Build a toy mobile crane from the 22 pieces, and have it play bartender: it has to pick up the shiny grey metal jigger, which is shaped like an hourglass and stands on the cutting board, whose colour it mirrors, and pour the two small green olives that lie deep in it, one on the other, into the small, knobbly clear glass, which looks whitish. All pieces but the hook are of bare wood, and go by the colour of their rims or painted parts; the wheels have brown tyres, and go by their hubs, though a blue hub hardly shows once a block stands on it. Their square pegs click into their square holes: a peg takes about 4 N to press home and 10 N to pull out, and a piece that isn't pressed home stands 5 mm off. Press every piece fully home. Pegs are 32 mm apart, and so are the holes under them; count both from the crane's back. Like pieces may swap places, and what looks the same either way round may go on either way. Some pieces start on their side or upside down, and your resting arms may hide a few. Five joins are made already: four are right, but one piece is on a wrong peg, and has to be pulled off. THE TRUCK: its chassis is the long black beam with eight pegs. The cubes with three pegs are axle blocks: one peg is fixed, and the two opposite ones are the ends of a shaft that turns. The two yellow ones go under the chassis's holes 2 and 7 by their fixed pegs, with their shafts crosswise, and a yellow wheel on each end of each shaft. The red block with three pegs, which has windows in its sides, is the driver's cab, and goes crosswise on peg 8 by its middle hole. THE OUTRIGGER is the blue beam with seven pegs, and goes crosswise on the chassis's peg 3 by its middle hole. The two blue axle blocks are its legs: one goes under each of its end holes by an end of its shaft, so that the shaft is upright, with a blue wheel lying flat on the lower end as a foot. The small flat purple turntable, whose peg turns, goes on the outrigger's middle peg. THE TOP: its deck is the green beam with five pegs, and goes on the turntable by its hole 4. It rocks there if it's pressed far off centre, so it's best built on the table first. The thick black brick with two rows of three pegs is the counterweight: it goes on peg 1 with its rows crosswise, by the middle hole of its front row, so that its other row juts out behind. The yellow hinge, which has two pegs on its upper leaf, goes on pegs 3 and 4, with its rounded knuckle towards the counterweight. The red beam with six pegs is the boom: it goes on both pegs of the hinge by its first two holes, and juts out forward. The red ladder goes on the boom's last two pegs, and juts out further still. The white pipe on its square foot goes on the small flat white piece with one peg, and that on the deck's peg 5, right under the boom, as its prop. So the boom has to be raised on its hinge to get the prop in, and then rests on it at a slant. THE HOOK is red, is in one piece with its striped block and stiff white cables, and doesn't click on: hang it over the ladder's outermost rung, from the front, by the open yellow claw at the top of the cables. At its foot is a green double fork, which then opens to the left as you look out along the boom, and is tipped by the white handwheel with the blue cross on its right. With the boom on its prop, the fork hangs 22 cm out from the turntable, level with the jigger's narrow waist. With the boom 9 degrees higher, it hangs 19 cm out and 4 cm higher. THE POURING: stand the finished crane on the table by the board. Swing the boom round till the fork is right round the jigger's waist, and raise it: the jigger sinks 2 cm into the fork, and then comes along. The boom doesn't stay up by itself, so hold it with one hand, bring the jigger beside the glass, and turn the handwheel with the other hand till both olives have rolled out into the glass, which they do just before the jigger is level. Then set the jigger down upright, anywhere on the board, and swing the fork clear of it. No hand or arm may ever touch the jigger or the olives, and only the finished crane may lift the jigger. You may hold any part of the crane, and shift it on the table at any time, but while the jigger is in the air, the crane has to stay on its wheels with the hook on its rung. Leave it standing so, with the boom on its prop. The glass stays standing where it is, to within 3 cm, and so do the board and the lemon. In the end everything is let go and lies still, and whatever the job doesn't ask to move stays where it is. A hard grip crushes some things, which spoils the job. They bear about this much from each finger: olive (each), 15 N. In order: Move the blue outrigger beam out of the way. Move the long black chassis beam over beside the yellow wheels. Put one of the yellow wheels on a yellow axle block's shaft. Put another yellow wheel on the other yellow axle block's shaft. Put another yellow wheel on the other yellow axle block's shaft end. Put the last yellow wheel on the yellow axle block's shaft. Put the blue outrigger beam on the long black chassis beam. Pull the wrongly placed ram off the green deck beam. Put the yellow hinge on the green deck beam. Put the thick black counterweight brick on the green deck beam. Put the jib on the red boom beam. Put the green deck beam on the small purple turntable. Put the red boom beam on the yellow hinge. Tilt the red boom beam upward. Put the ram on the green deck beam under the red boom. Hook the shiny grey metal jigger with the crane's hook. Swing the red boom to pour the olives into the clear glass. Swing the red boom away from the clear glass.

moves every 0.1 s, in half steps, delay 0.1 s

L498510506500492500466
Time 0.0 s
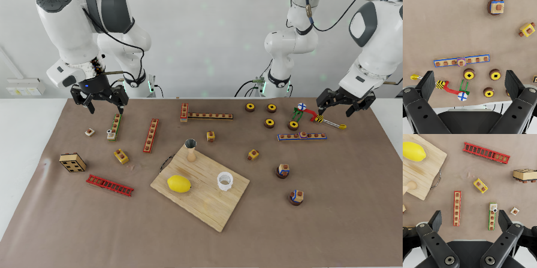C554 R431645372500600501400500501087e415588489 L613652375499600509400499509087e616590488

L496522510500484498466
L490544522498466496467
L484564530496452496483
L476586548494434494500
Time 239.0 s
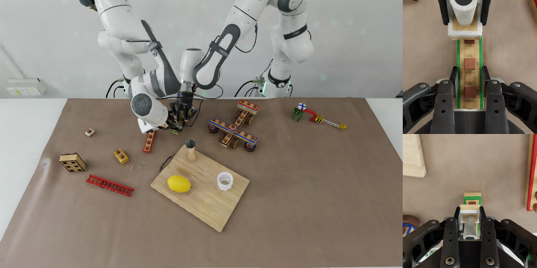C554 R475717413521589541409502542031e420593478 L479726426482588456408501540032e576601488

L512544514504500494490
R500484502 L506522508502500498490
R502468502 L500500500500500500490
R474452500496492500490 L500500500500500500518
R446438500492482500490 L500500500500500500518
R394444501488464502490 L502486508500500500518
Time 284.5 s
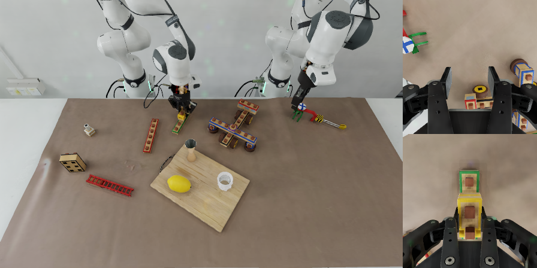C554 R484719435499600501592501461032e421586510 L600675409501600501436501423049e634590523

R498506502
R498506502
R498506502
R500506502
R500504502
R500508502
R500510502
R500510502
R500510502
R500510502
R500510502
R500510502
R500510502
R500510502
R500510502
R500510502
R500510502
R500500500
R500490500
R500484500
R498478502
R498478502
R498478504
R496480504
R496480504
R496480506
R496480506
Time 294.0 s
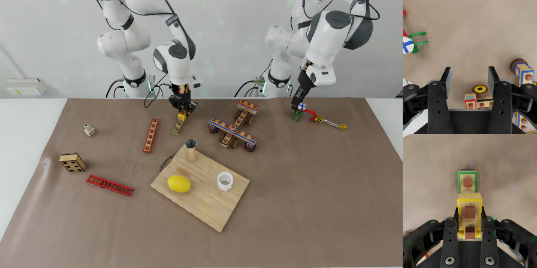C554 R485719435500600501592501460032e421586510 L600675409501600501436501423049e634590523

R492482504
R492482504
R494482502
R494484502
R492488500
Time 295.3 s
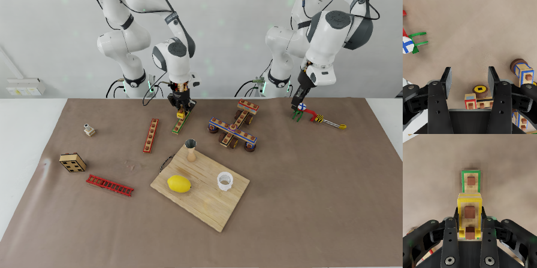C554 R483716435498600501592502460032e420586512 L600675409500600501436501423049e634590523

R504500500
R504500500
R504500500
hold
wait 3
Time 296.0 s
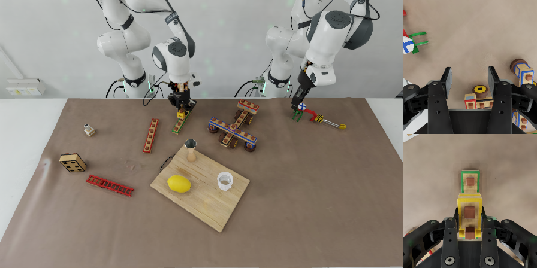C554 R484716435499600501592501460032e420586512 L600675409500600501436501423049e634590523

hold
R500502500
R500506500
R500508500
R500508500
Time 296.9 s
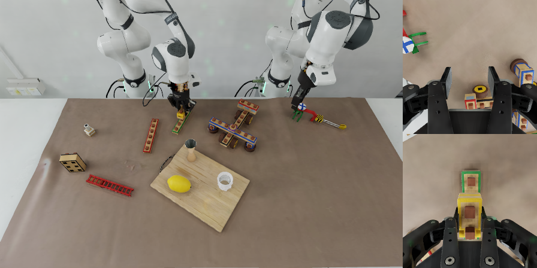C554 R483717436499600501592501460032e420586512 L600675409500600501436501423049e634590523

R502510498
R504510498
R504508498
R504508498504500500490
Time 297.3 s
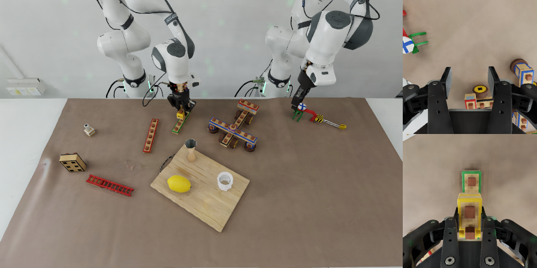C554 R483717435500600501592500460032e420586512 L600675409500600501436501423049e634590523

R504508498
R504508498
R504510498
R506510500
R506510498
R506508498
R506504496
R506502494
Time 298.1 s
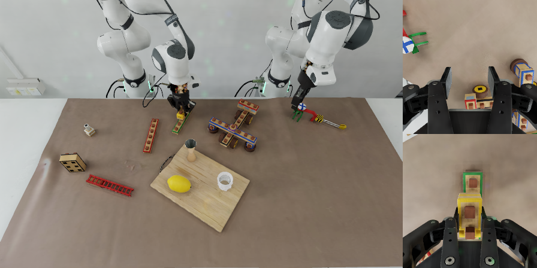C554 R483719436499600502592502460032e420586511 L600675409500600501436501423049e634590523

R504500494
R502500496
hold
hold
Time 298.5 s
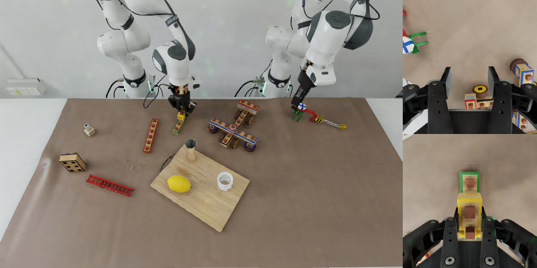C554 R484719435500600503592501460032e420586509 L600675409500600501436501423049e634590523

R498502500
hold
R498504500
R498504500
R500504500
R502504502
R500504504
R500504508
R496504508
R494504508
R492504504
R490504502
R492504500
R492504496
R496504496
R498504496
R502504498
R504504500
R502504504
R502504506
R500506506
R496508504
R496508504
R496508504
R496508504
R496508504
R496508504
R496508504
R496508504
R496508504
R498498502
R500490500
R498484502
R496478504
R496478504
R496478504
R496478504
R496478504
R496480502
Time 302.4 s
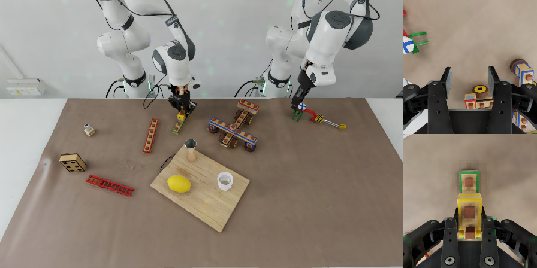C554 R484719435500600503592501460032e420586510 L600675409500600501436501423049e634590523

R496482502
R496486502
R498492502
hold
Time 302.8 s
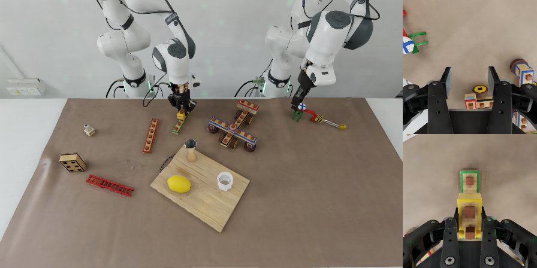C554 R484716435499600502592501460032e420586511 L600675409500600501436501423049e634590523

R500502504
R500506504
R500506504
R500506502
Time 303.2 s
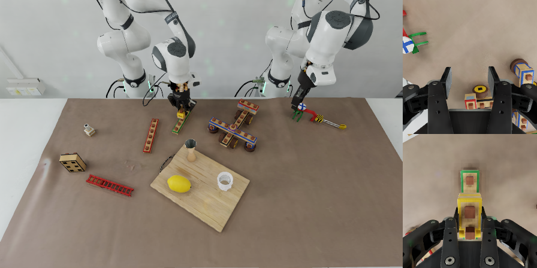C554 R484716435499600502592501460032e419586512 L600675409500600501436501423049e634590523

R500504502
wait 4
R502504498
R502506498
R502508498
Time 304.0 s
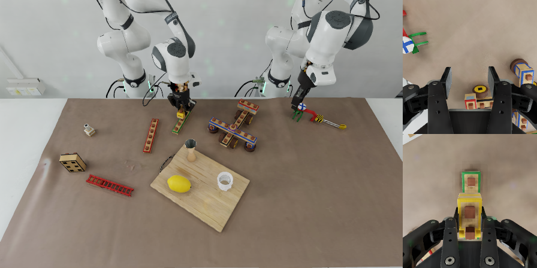C554 R483716436499600502592502460032e419586512 L600675409500600501436501423049e634590523

R502510498
R502510498
R502512498
R504510498
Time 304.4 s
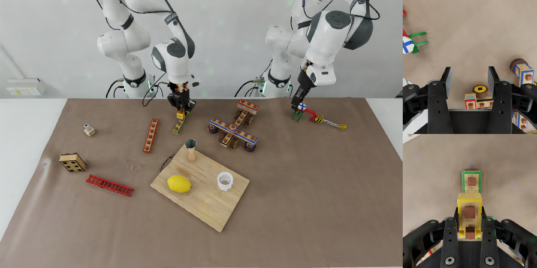C554 R483717436500600502592501460032e419586512 L600675409500600501436501423049e634590523

R504510498
R504510498
R506510496
R506510496
R506510496
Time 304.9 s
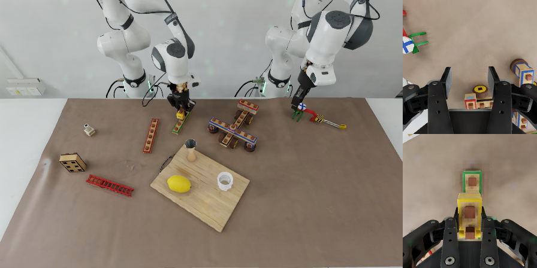C554 R483717436500600502592501460032e419586512 L600675409500600501436501423049e634590523

R506510498
R504510498
R504508498
R504504498
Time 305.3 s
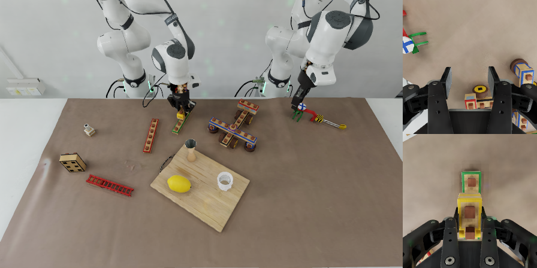C554 R483719436500600502592501460032e420586511 L600675409500600501436501423049e634590523

R502502498
R502498496
R502498498
hold
R502500498
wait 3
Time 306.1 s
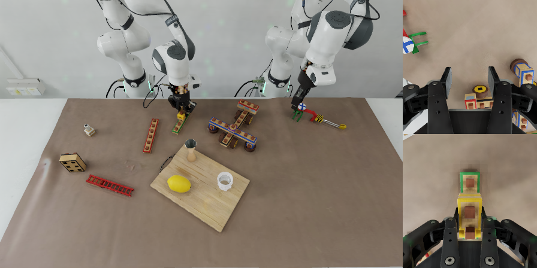C554 R484719435500600502592501460032e420586510 L600675409500600501436501423049e634590523

R498502500
hold
R498504498
R498504498
R498506498
R498508498
R498508498
R498508498
R498508500
R498508500
R496508500
R496508500
R496508500
R496508500
R496506500
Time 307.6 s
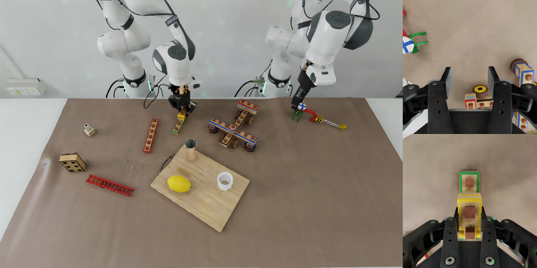C554 R484719435500600502592501461032e420586509 L600675409500600501436501423049e634590523

R498504498
R498504496
R498504494
R496504494
R496504494
R494504494
R494504492
R494504492
R492504492
R492504492
R492504492
R492504492
R492504494
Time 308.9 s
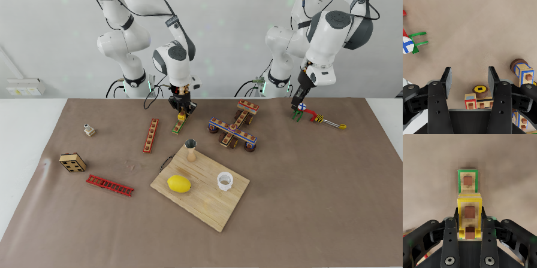C554 R484719434500600502592501460032e421586508 L600675409500600501436501423049e634590523

R494506498
R496506500
R496508502
R498508504
R498510506
R500510508
R500510508
R500510508
R500510508
R500510508
R500510508
R500510508
R500510508
R500510508
R498508508
R498506506
R498506508
R498506508
R498506510
R498506510
R498506512
R498506512
R498506514
R498506514
R498506514
R498506514
R498506516
R498506516
R498506516
R498506518
R498506518
R498506518
R498506518
R498508518
R498510516
R498510516
R498512514
R498512514
R498512514
R498512514
R498512514
R498512514
R498512514
R498512514
R498512514
R498512514
R500502506
R500492500
R500486506
R498480512
R498480512
R498480512
R498480512
R498480512
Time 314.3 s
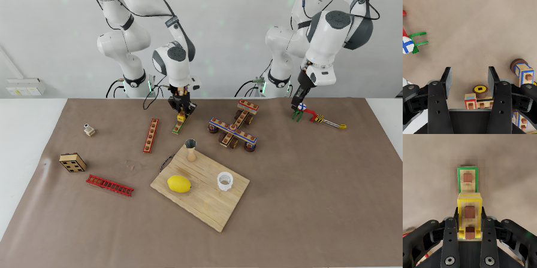C554 R484719434499600502592501460032e421586508 L600675409500600501436501423049e634590523

R500482510
R502482508
R502482506
R502486504
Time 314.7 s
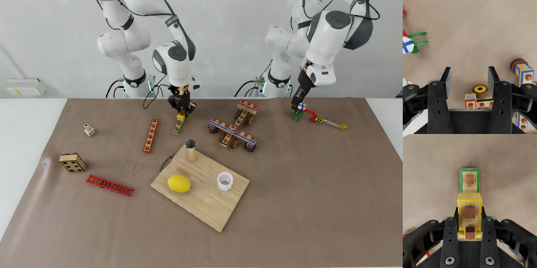C554 R484718434499600503592502460032e420586509 L600675409500600501436501423049e634590523

R500492504
hold
R498504504
R498506504
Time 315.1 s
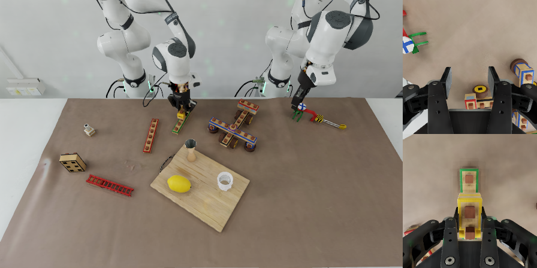C554 R484716434499600502592502461032e420586511 L600675409500600501436501423049e634590523

R500506504
R502504502
hold
hold
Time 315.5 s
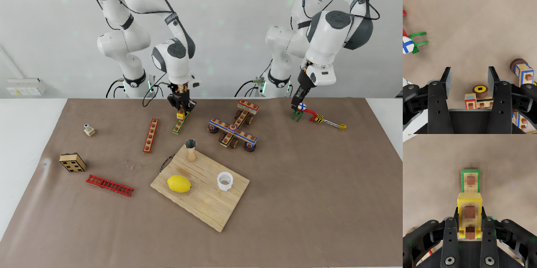C554 R483717435499600503592502460032e420586511 L600675409500600501436501423049e634590523

hold
hold
hold
hold
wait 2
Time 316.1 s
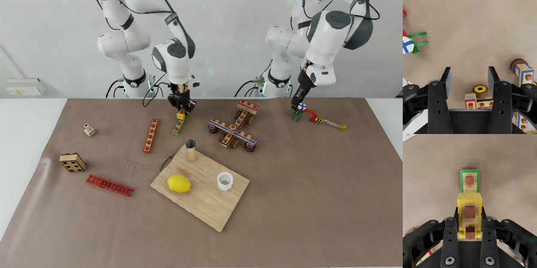C554 R484717435500600502592501460032e420586511 L600675409500600501436501423049e634590523

hold
R500504500
R500506500
R500508500
R502508500
R502510498
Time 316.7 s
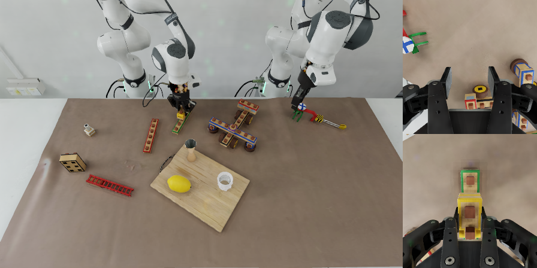C554 R483717435500600502592501460032e420586511 L600675409500600501436501423049e634590523

R502510498
R502510498
R504510498
R504510498
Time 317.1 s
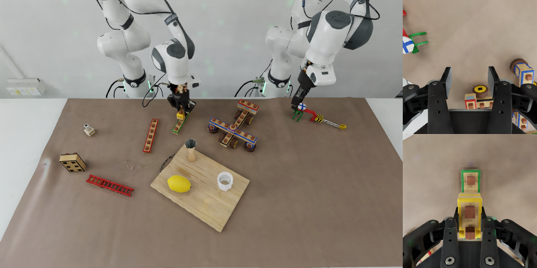C554 R483717435500600501592501460032e420586511 L600675409500600501436501423049e634590523

R504510498
R504510498
R504510498
R504508498
R504506498
R504504498
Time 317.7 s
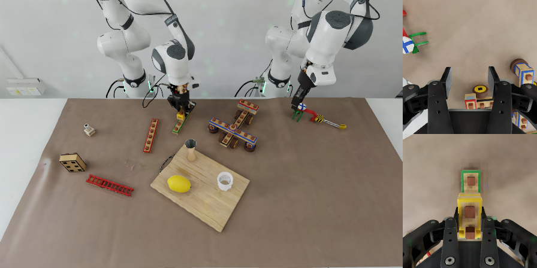C554 R483719435500600502592501460032e420586510 L600675409500600501436501423049e634590523

R504500496
R504500496
hold
hold
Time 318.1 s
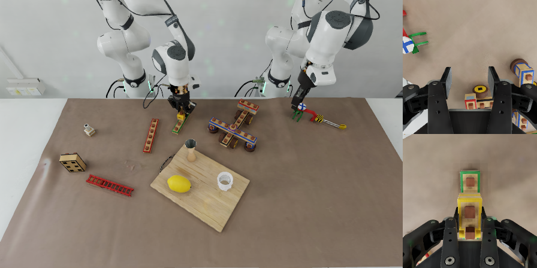C554 R484719435500600502592501460032e420586509 L600675409500600501436501423049e634590523

hold
R498500498
R496502498
R496502500
R496502498
R496504498
R496504498
R496506500
R496506500
R496508500
R496510500
R496510500
R496510500
R496510498
R496510500
R496510500
R496510500
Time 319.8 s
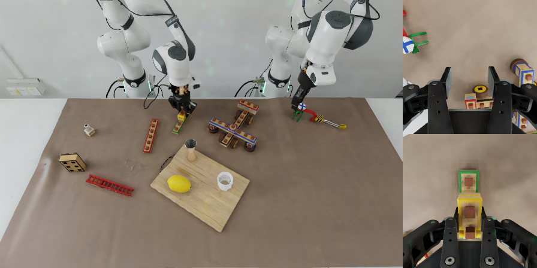C554 R484719434500600502592501460032e420586509 L600675409501600501436501423049e634590523

R496510500
R496510500
R498500500
R500492500
R496486502
R492480502
R492480502
R492480504
R494480504
R494480504
R494480504
R494480504
R496480502
R496480500
R496482500
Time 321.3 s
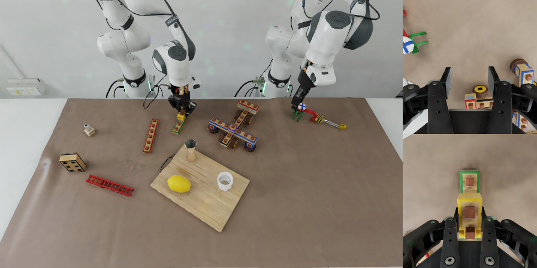C554 R484718435499600503592502460032e420586509 L600675409501600501436501423049e634590523

R496488502
R496494504
R498500504
R498504506
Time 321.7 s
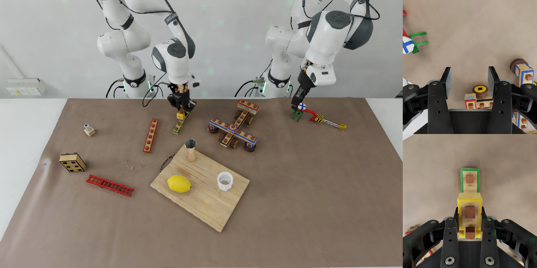C554 R483716434499600502592501460032e420586511 L600675409501600501436501423049e634590523

R500506506
R500506506
R502504504
R504502502
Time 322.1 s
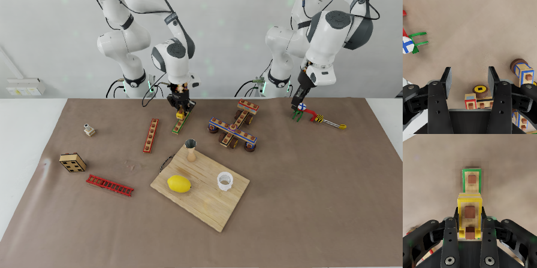C554 R483717435499600502592502460032e419586511 L600675409501600501436501423049e634590523

R506500500
R506500500
R506500500
R504500498
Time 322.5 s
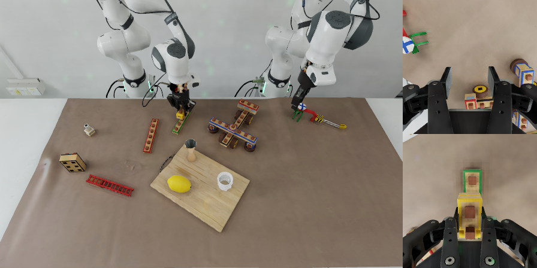C554 R483717435499600502592502461032e419586511 L600675409501600501436501423049e634590523

hold
hold
hold
hold
